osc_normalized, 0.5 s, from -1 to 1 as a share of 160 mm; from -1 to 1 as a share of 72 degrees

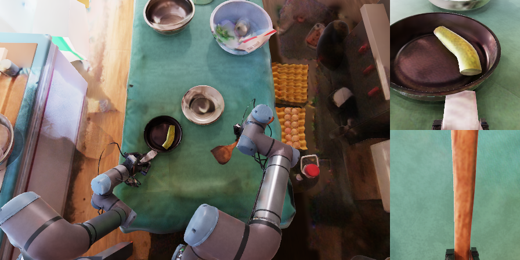R 594 -445 108, -9 13 -99, -83 -56 0, 18. L 535 19 33, 50 -50 -71, -71 -71 1, 38. Camera 288 -206 1283, 30 -2 -95, -3 -100 1

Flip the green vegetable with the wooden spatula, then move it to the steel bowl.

[0.295, 0.476, 0.017, 0.019, -0.067, 0.322, 0.99, 0.000, 0.000, 0.000, 0.000, 0.000, 0.000, 1.00]
